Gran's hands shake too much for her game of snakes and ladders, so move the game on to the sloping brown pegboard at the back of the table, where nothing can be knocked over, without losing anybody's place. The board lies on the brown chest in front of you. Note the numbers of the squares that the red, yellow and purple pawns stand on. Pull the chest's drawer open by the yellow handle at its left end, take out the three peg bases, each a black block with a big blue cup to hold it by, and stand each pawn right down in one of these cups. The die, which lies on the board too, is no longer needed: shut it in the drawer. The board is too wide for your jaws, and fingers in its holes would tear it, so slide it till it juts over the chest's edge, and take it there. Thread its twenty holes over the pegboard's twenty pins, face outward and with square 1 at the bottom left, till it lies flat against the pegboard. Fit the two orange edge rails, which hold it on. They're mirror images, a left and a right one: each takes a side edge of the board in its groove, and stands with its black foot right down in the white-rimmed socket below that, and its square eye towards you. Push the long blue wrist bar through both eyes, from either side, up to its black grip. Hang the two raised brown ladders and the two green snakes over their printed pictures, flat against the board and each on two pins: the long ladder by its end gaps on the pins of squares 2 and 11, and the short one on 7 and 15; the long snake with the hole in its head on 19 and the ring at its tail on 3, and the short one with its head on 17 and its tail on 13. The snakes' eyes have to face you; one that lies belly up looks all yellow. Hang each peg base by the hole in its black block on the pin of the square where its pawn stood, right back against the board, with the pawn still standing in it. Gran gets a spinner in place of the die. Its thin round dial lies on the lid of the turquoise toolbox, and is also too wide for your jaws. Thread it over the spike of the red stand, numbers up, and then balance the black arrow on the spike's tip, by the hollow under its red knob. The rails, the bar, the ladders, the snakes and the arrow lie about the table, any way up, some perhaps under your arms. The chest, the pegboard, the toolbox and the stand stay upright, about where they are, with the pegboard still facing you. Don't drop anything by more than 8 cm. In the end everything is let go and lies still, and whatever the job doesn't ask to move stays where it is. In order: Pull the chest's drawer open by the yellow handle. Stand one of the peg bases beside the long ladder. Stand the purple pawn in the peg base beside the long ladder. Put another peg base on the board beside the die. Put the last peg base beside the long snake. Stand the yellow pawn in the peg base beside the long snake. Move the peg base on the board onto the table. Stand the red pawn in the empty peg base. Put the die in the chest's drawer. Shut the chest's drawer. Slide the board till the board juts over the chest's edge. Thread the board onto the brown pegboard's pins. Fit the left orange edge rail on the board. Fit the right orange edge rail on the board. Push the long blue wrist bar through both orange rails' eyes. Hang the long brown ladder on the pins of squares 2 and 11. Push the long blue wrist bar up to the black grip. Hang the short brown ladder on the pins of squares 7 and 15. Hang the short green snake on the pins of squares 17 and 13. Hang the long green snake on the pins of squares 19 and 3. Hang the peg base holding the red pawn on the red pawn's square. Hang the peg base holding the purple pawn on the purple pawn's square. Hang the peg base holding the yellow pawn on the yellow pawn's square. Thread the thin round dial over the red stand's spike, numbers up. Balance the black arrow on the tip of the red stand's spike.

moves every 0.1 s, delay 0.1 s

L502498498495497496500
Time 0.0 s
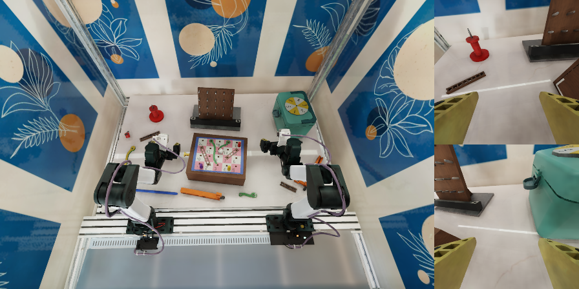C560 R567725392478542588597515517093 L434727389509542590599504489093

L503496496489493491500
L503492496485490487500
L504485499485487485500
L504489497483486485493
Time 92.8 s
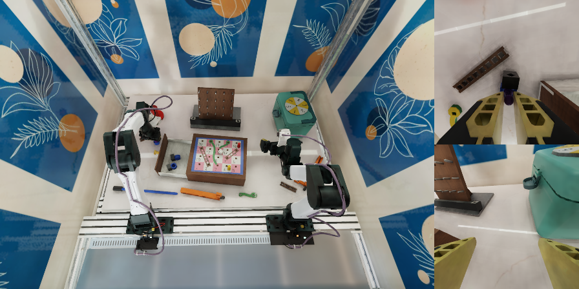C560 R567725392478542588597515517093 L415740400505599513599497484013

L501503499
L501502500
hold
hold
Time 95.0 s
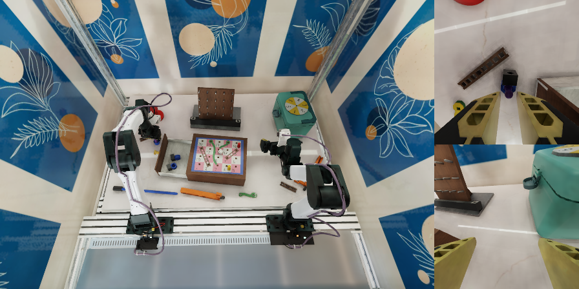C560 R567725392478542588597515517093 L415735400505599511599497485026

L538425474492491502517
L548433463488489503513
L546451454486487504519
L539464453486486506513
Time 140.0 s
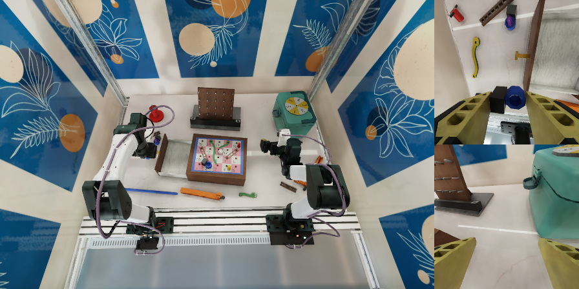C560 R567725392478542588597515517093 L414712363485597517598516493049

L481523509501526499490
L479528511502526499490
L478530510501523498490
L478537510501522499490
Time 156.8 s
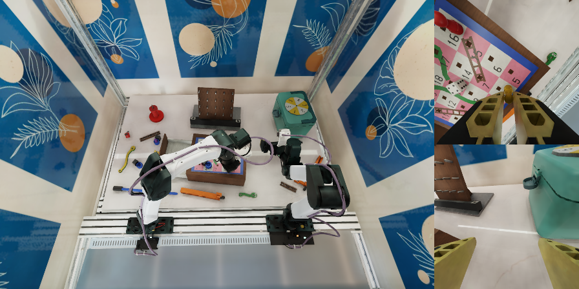C560 R567725392478542588597515517093 L513715350515598509550501414013

L469461502499486502490
L457466502499481502490
L459473503499483502490
L454475503500480501490
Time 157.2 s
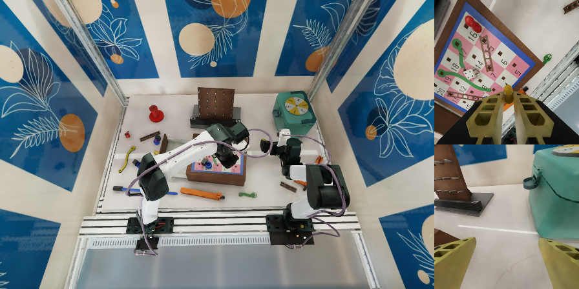C560 R567725392478542588597515517093 L509705351515598510559499420013

L452480502500478501490
L459487500500483502490
L457486503501481502490
L455487504501479502490
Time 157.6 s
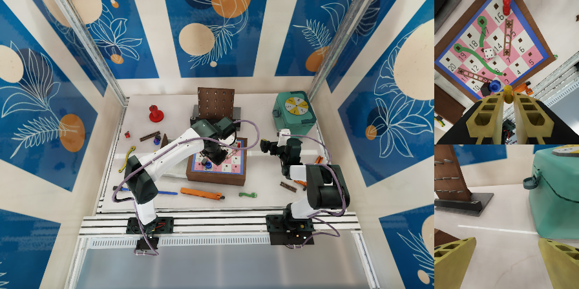C560 R567725392478542588597515517093 L498701352514598511573498432013

L447488505501475502490
L443488506502473502490
L443489505502473502490
L444491504502473502490
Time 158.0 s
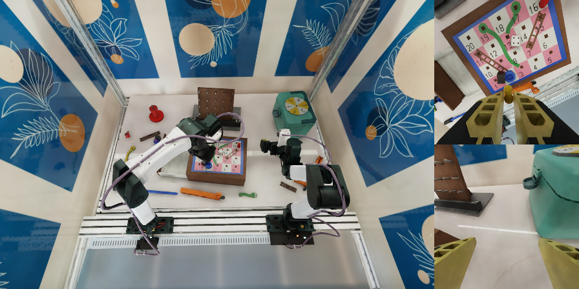C560 R567725392478542588597515517093 L484700354511599513587497451013

L445494504502473502490
L445496504501473502490
L446497504502473501490
L447498505502473501490
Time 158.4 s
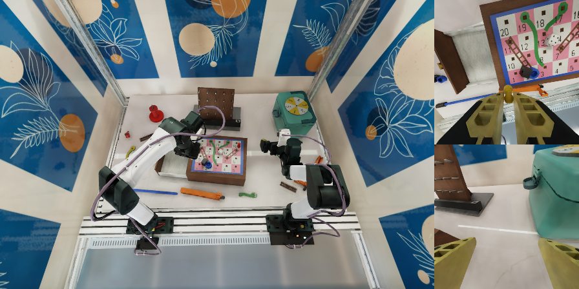C560 R567725392478542588597515517093 L469700356507599514597497476013

L462496502502481502490
L464497504503482502490
L460499504503480502490
L466499502503484502490
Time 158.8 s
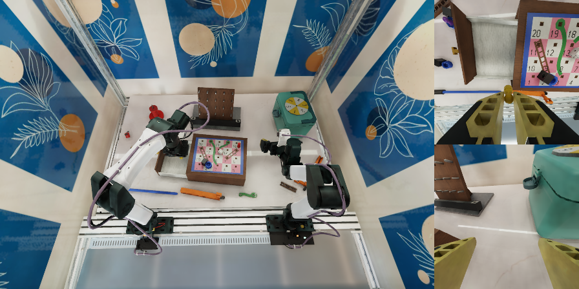C560 R567725392478542588597515517093 L457702358503599514600497498013

L463498505504482501490
L461499506504481501490
L468499505504485501490
L465500505504482501490
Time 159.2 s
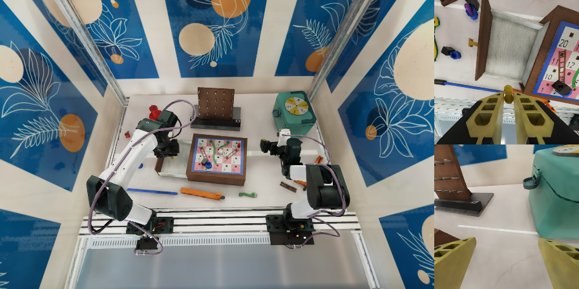C560 R567725392478542588597515517093 L445704359500599513598498517013

L463502506504481501490
L469501504504485502490
L464502505504482502490
L463503506504481502490
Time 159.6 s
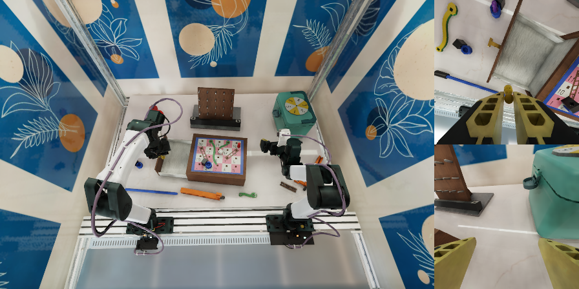C560 R567725392478542588597515517093 L435707360498599513594498534013

L468502505504484502490
L464504505504483502490
L463507506503482502490
L468505505503484502490
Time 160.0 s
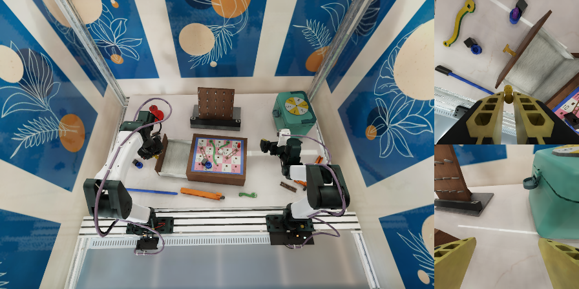C560 R567725392478542588597515517093 L426710361496599513587497550013

L465508505503483503490
L463513506502482503490
L467513504500484503490
L464516506500482503490
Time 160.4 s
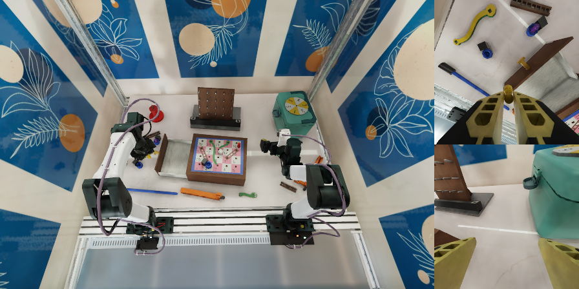C560 R567725392478542588597515517093 L416713362494599514576496565013

L462518506500482503490
L465516504500483503490
L467519504500485503490
L473520504501487503490
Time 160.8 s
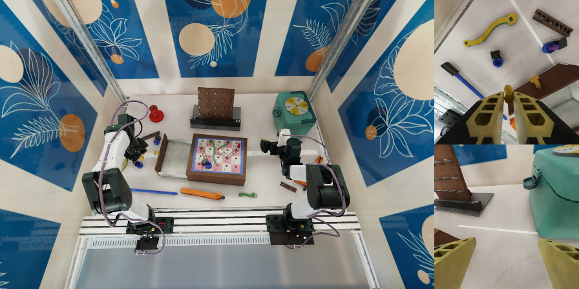C560 R567725392478542588597515517093 L407718363492599511565496576013

L474522503501488503490
L477519503500489503490
L482511503501493503490
L487510502501495503490
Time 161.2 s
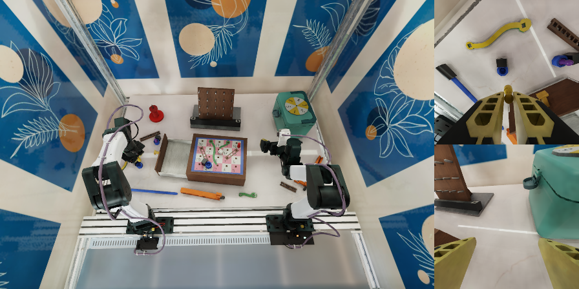C560 R567725392478542588597515517093 L401725364491599510555496583013

L490511500500497503490
L492512499500498503490
L492512499499498503490
L492510499499498503490
